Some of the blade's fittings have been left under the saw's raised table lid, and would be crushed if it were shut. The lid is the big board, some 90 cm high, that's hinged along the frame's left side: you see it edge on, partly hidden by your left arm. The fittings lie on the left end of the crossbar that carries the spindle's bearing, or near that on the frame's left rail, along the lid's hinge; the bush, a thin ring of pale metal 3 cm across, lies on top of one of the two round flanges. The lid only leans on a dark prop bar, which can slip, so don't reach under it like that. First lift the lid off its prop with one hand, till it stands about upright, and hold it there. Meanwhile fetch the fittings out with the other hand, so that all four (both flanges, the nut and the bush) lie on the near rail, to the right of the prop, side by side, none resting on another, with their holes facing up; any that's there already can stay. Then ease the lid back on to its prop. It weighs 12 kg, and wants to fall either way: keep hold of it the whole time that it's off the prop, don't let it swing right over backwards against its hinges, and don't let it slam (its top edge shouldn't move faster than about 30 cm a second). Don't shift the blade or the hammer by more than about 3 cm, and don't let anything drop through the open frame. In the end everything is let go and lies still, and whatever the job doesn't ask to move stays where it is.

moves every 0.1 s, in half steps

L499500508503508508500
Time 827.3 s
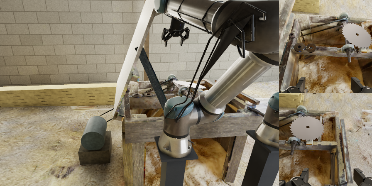C521 R671523516495587550599499511087 L550526503497588547599497512087

L498502516504514516500
L498500541514534538500
L497496561521550560500
L499478589529568587500
L503460611537580608500
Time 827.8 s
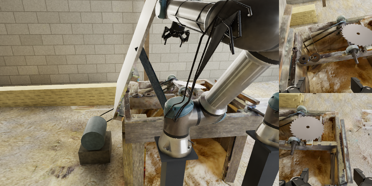C521 R671523516495587550599499511087 L550525511487582555598520493087

L508434620541580621500
L514410621544576629500
L515388611546562631500
L513372601546550631500
L505360586543534627500
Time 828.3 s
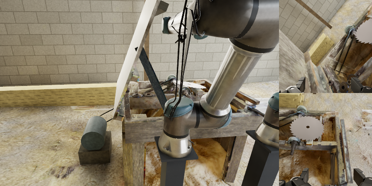C521 R671523516495587550599499511087 L551511529467550580556578473087

L497354575543520623500
L483356561538502616500
L469362551537488610500
L452374542533474600500
L437388536530462595500
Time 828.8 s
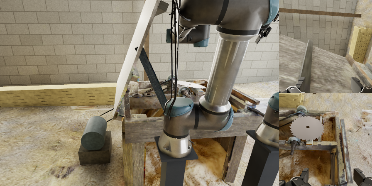C521 R671523516495587550599499511087 L548490539451507587499600491087

L428416529524456579500
L423438524520452568500
L434464516514458551500
L443480511509464535500
L460492506505476521500
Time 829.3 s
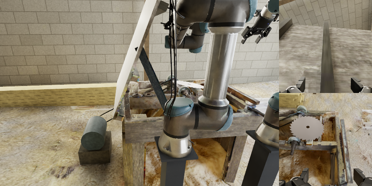C521 R671523516495587550599499511087 L538480543436480574467594497087

L476496504504486512500
L486498502501492506500
L492498501
L496498501
hold
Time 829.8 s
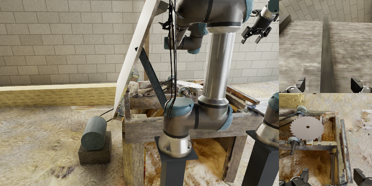C521 R671523516495587550599499511087 L535480543433477571464593496087

hold
hold
hold
hold
L492498499500500500465
L484496498500500500465
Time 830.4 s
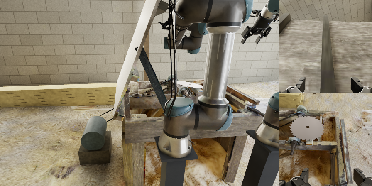C521 R671523516495587550599499511087 L535480543433477570464593496087

L463488495500500500465
L445482494
L438480493500500500478
L436478493500502500494
L446482494
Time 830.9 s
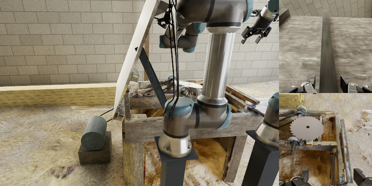C521 R671523516495587550599499511087 L527477542433477570464593496052

L459484494
L471490496
L481494497
L490498498
L496498499
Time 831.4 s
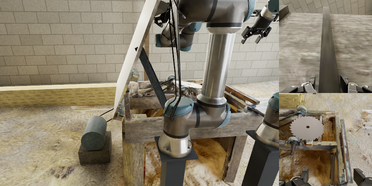C521 R671523516495587550599499511087 L523476542433477570464593496052

hold
hold
hold
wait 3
L500502500500500500460
L498500500500500500460
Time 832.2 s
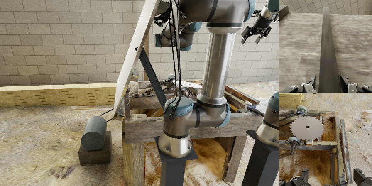C521 R671523516495587550599499511087 L523476542433477571464593496052

L498500500500500500460
hold
L500500500502498500462
L500500500502498500464
L500500500502498500464
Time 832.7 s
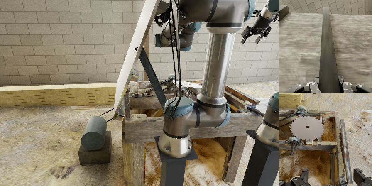C521 R671523516495587550599499511087 L523476542433477571464593496036

L500500500500498500464
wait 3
L498500498
L498498498
L495498497
L493496497
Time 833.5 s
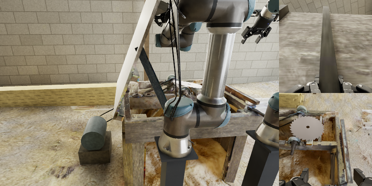C521 R671523516495587550599499511087 L523476542433477570464593496036

L483494496502500498490
L475490496501500496490
R495506497498494498500 L461486494501500494490
R491512493497488496500 L450484493501500492490
R476528485493472491500 L438480493502500488490
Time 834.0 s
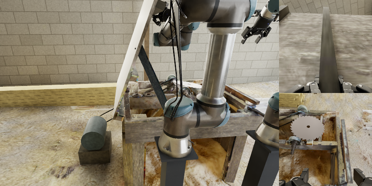C521 R671523515495587549599498513087 L519474541433478571466594497036

R462544477490458487500 L428478493502498488490
R447558468485442482500 L416476491502498484490
R435570461481430481500 L405474490502498484490
R431578456480422477500 L397474489501498482490
R426584454478418477500 L393476490501500482490
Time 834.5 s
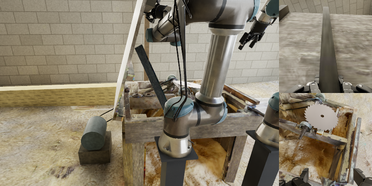C521 R663532511490591540590492542087 L506471540431483570473596497036

R424586453478414475500 L389478490503500481490
R424588453478414475500 L389480490503500479490
R424588453478412475500 L389482490503500479490
R424588453476414475500 L389484490501500480490
R426588453476414475500 L389488490501500480490
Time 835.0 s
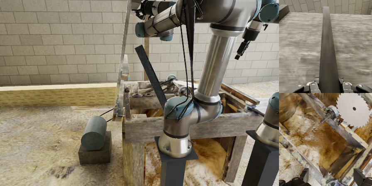C521 R651545504487596524561489578087 L490468538429489570483599499036

R426586453476414475500 L389490490501500480490
R426586451478412475500 L396492492501500482490
R426586451478412475500 L400494493501500482490
R430582454478416475500 L412496493502500484490
R433578456480422477500 L420498496502500486490
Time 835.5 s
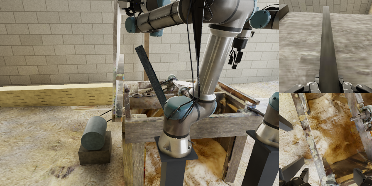C521 R640557497493599508519494598087 L474467537428495569493600499036

R446564466483438480500 L435498498500502488490
R460548474488452486500 L447500498500502490490
R473532482491468491500 L462500500501502494490
R484520488495480495500 L472500500
R491512493497488496500 L482500503
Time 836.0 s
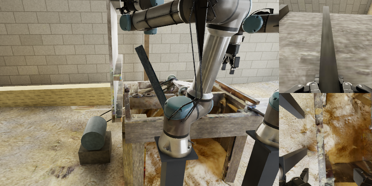C521 R634564493499600501496499600087 L466467536428498570498600500036

R495508495498494498500 L490500503
R498504498 L496500503
hold
hold
hold
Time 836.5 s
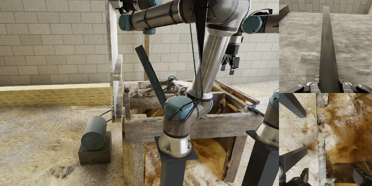C521 R634565493500600500493500600087 L465467536428498570498600500036

hold
L501500504
L501500504
R493504505 L501500504
R484508513 L503500504
R458520531 L503500504
R434532546 L503500504
R401548570 L503500504
R376562588 L503500504
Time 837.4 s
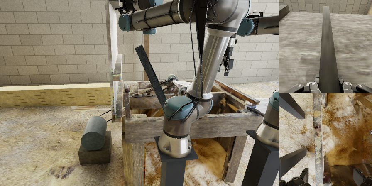C521 R627569498500600500494500600087 L465467536428498570498600500036

R355572601 L503500504
R343580611 L503500504
R335584616500498500500 L503500504
R332586618 L503500504
R330588619 L503500504
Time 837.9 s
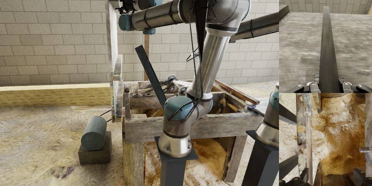C521 R604580515500600500493500600087 L465467536428498570498600500036

R330588619 L503500504
R330588619 L503500504
R330588619502498500500 L503500504
R330590619 L503500504
R330590619 L503500504
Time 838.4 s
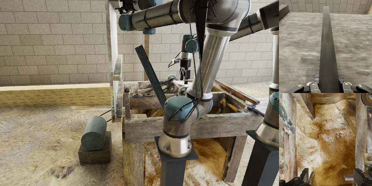C521 R578593533500600500492500600087 L465467536428498570498600500036

R330590621 L503500504
R330590621500498500500 L503500504
R330588621 L503500504
R330588621 L503500504
R332588618 L503500504
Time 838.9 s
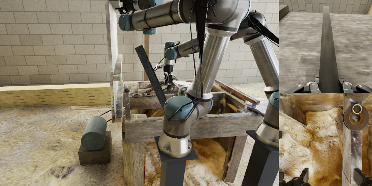C521 R553606551500600500492500600087 L465467536428498570498600500036

R333588616 L503500504
R348580604500498500500 L503500504
R364572593 L503500504
R395556570 L503500504
R423542552 L503500504
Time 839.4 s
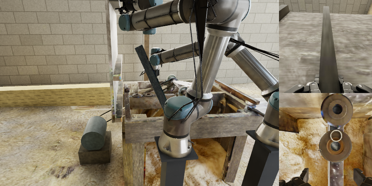C521 R531617567500600500491500600087 L465467536428498570498600500036

R450528532 L503500504
R468518519 L503500504
R481510509 L503500504
R490506503 L503500504
R494504501 L503500504
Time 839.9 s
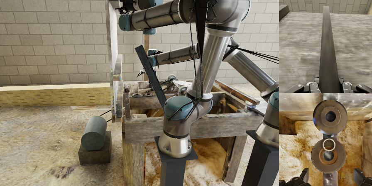C521 R526620570500600500491500600087 L465467536428498570498600500036

R496502499 L503500504
L503500504
L503500504
L503500504
L503500504
L503500504
L503500504
R504510501 L503500504
R504518499 L503500504
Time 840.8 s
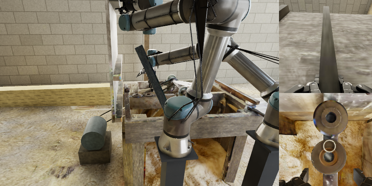C521 R526620570500600500491500600087 L465467536428498570498600500036

R508542499 L503500504
R510562499 L503500504
R510570499 L503500504
R508570499 L503500504
R506560501 L503500504
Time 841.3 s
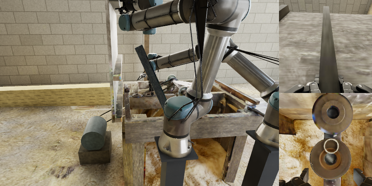C521 R527628569500600500491500600087 L465467536428498570498600500036

R504550501 L503500504
R504534501 L503500504
R502524502 L503500504
R502514502 L503500504
R502508502 L503500504
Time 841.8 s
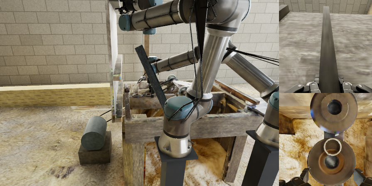C521 R527633569500600500491500600087 L465467536428498570498600500036

R502506502 L503500504
R502504502 L503500504
R502502502 L503500504
L503500504
L503500504
L503500504
L503500504
L503500504
